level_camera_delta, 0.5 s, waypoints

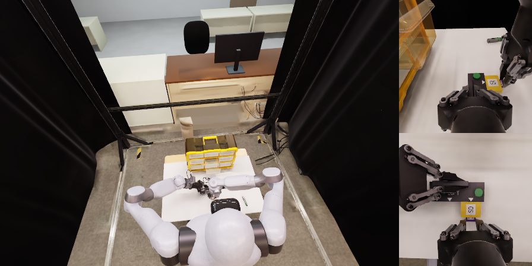R 67 1346 426, 0 100 2, 99 0 14, 23. L 37 1338 508, 76 65 9, 11 0 -99, 13. Camera 1383, -2 78 63, 100 3 0

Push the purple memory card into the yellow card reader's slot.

R500498497501500500515 L501499498500500500513
